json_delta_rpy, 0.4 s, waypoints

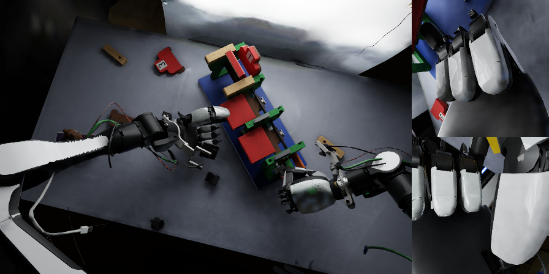R 337 -145 98, 4 4 -100, 67 -74 0, 14, tips 44 94 69, 47 53 74, 26 78 11, 41 75 -2, 54 74 -18. L 454 66 115, 89 -45 2, 1 -3 -100, 34, tips 39 -101 76, 40 -40 79, 23 -72 15, 36 -75 1, 52 -72 -12. Camera 174 47 985, 24 6 -97, 25 -97 0

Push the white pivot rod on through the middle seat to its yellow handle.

{"right": {"position": {"x": 4.3, "y": 2.7, "z": -0.1}, "rotation": {"roll": 0.6, "pitch": -1.1, "yaw": -0.6}, "grip": 0.00, "thumb": {"thumb_x": 0.0, "thumb_y": 0.1, "thumb_z": 0.0}, "index": {"index_x": 0.0, "index_y": -0.1, "index_z": 0.0}, "middle": {"middle_x": 0.0, "middle_y": 0.0, "middle_z": -0.1}}, "left": {"position": {"x": -12.2, "y": 12.5, "z": -1.5}, "rotation": {"roll": 0.0, "pitch": 0.1, "yaw": 0.0}, "grip": 0.43, "thumb": {"thumb_x": 0.0, "thumb_y": 0.2, "thumb_z": -0.1}, "index": {"index_x": 0.0, "index_y": -0.2, "index_z": -0.1}}}
